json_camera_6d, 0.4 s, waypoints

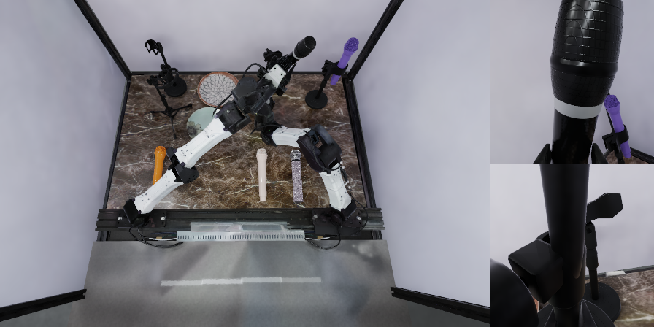R 70 -321 1051, 3 -93 37, 99 8 14, 16. L 135 -313 755, 65 -76 3, 75 65 9, 34. Camera 1034, 1 -35 -94
{"right": {"position": [0.070, -0.321, 1.051], "rotation": [0.157, -0.364, -0.918, 0.987, 0.082, 0.136], "gripper": 0.016}, "left": {"position": [0.135, -0.313, 0.755], "rotation": [0.094, 0.036, -0.995, 0.751, 0.654, 0.094], "gripper": 0.034}}

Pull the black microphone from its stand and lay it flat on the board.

{"right": {"position": [0.068, -0.321, 1.049], "rotation": [0.128, -0.342, -0.931, 0.992, 0.047, 0.119], "gripper": 0.000}, "left": {"position": [0.119, -0.308, 0.745], "rotation": [0.059, 0.031, -0.998, 0.769, 0.636, 0.066], "gripper": 0.000}}
